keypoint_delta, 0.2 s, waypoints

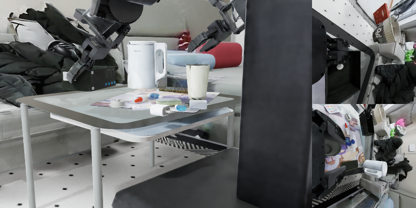R 140 29 1209, -65 59 48, 60 1 80, 82. L -277 109 1050, -62 74 25, 37 0 93, 2. Camera 198, 0 18 98, 100 0 0

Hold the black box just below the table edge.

R500500500500500501500499501 L521500477501500499503500508
